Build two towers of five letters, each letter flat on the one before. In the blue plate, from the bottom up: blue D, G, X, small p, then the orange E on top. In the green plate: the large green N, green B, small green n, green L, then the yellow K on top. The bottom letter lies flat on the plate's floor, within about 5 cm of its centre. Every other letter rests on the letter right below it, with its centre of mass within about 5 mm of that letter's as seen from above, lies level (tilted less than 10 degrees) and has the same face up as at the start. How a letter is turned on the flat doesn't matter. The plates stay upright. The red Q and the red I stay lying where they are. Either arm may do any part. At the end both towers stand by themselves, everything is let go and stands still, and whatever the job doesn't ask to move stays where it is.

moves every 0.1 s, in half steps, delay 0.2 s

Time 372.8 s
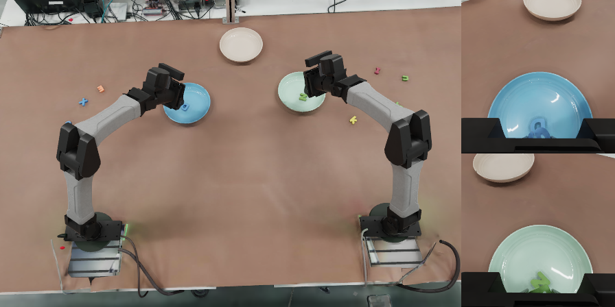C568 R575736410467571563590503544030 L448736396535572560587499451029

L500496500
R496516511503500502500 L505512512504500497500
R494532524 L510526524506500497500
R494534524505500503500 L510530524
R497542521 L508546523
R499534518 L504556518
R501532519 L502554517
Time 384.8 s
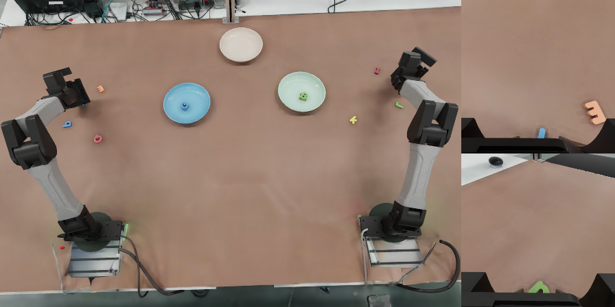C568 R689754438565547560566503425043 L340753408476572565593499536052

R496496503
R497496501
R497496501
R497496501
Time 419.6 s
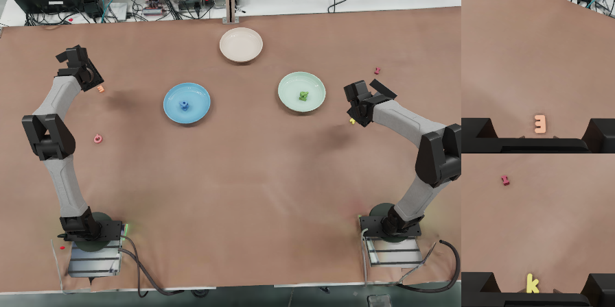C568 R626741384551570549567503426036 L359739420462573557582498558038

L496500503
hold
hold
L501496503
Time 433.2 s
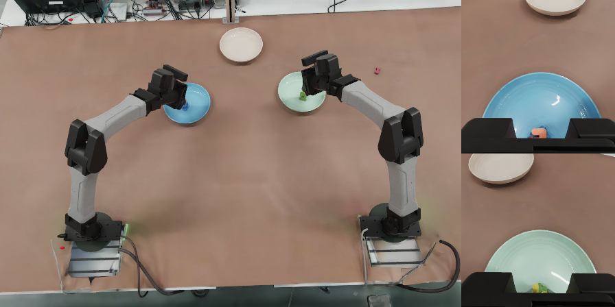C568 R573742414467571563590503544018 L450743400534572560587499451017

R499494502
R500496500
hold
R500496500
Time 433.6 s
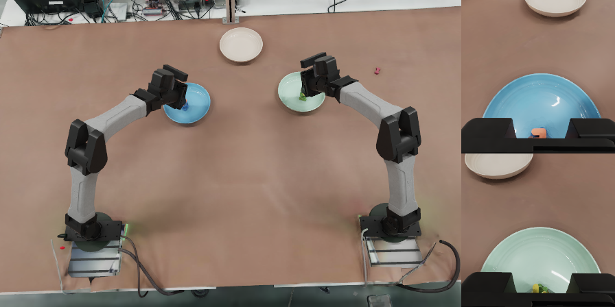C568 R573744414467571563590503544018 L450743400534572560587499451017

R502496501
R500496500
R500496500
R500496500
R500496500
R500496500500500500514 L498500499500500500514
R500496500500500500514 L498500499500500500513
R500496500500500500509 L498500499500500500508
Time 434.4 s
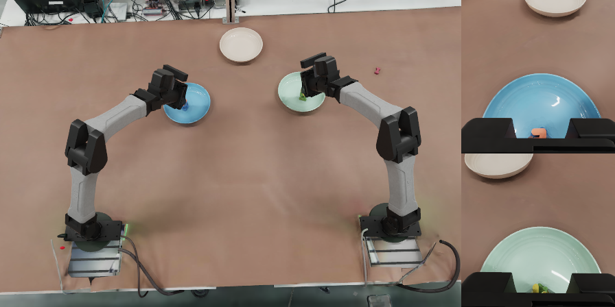C568 R573744414467571563590503544022 L450743400534572560587499451022

R500496500
R502496501 L500496500
R500496500 L500496500
R500496500 L500496500
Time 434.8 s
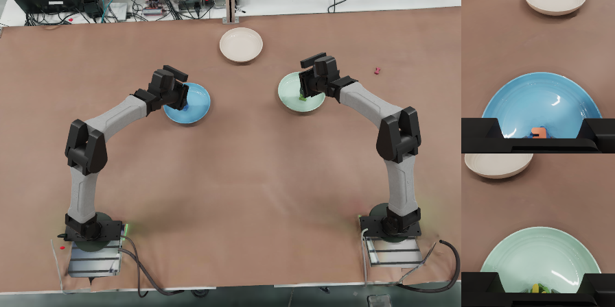C568 R573744414467571563590503544031 L450744400534572560587499451031

R499480502502500501500 L501478503504500497500
R498462503505500503500 L503460504506500497500
R498428503511500504500 L503428506511500492500
R500394504517500507500 L503396506517500491500
R506356490518500508500 L497358494519500490500
R514328471518500508500 L488324480520500488500
R529352440509500505500 L474336453513500493500
R539400414497500498500 L460374427501500498500
R545464404484500491500 L453434416490500506500
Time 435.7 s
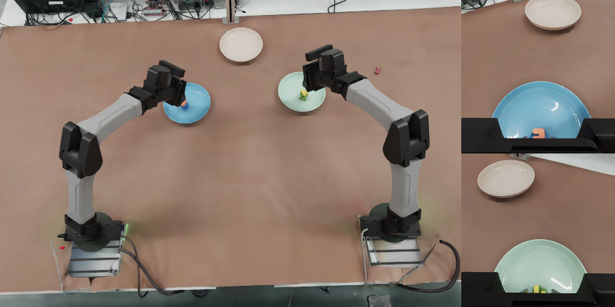C568 R573723413464562569590503544031 L450727399537566566587499451031

R544508405477498487500 L452480414481500510500
R536524419476498489500 L458502424480500512500
R531518432481498489500 L464498434483500509500
R521498454490498494500 L475482454490500506500
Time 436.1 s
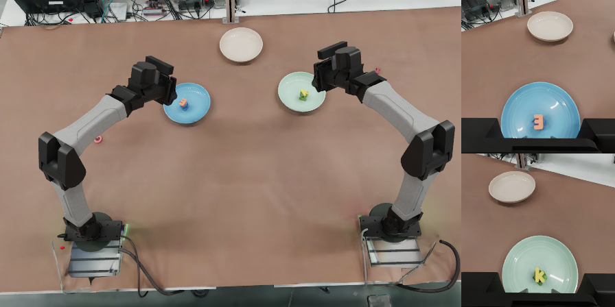C568 R579719402465567566590503544031 L444721389536569563587499451031

R513486468 L484468471
R508480477 L490460481
R506482481 L493460484
R506486481 L493458484
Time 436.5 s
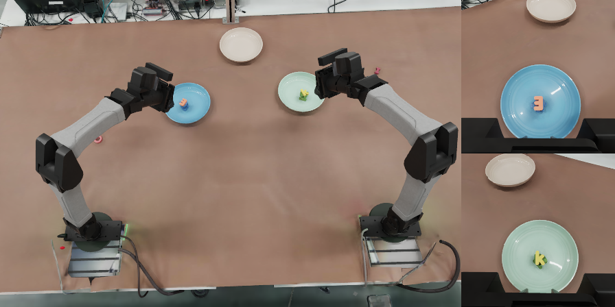C568 R580720399467570563590503544031 L442723386534573559587499451031

R508486482 L494458485
R507488483 L495462488
R504492489 L498472495
R501498494 L501488498
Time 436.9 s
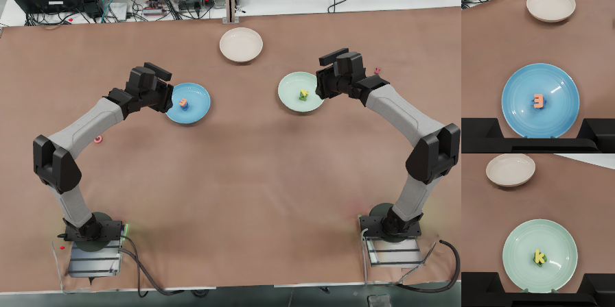C568 R581719397467570563590503544031 L441720384534573560587499451031

R499506497
R498506499
R498506499 L504500505
R497504501 L504500505
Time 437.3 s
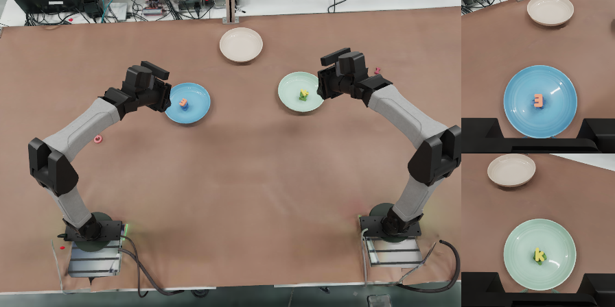C568 R582718396467570563590503544031 L440718383534573560587499451031

R497504501 L504500505
R497504501 L503504504
R497504501 L503504504
L501506503
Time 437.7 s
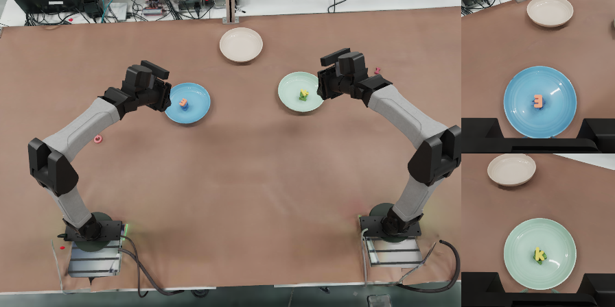C568 R581718396467570563590503544031 L441717383534572560587499451031

L501506503
L501508503
L501508503
L501506503
L501506503
L501506503
L501506503
L501506503
L501506503
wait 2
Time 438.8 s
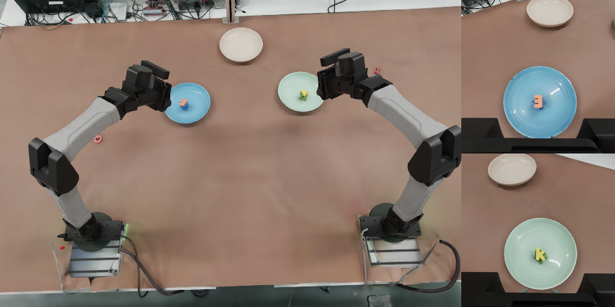C568 R581718396467571562589503545031 L441718384534572560587499451031

hold
hold
hold
hold
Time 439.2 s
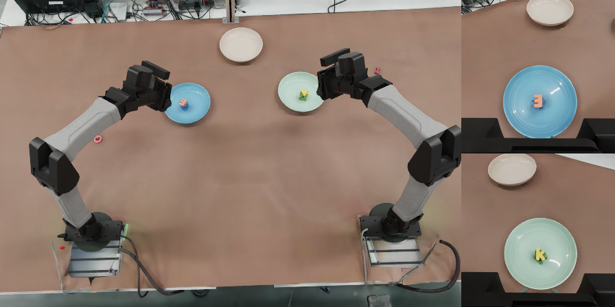C568 R581718396467571562589503545031 L441718384534573560587499451031

hold
hold
hold
hold
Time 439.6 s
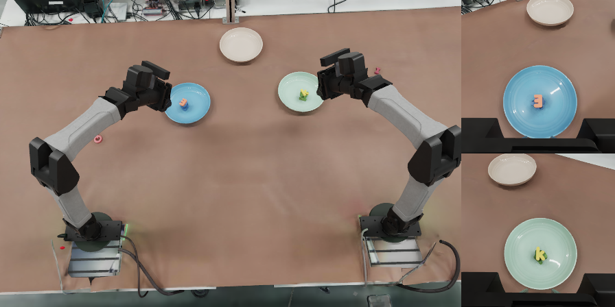C568 R581718396467571562589503545031 L441718384534573560587499451031

done
